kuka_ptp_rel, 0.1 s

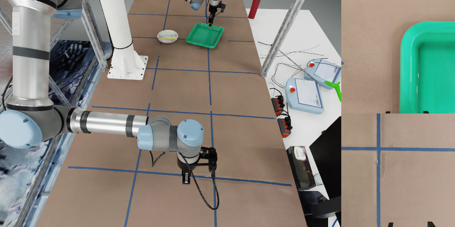R joints 90 -96 93 -87 130 2, 459 -855 197, 0 -8 -100, 0 -100 8, 47. L joints -63 -113 -65 -118 -129 -20, 628 587 45, 0 0 -100, -31 -95 -1, 46. Camera 435 -1116 982, -7 58 -81, 100 9 -2

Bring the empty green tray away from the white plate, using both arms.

R: GRIP(46.1)
L: PTP_REL {A1 0.05, A2 -0.05, A3 0.17, A4 -0.16, A5 0.02, A6 -0.06}
L: GRIP(45.9)
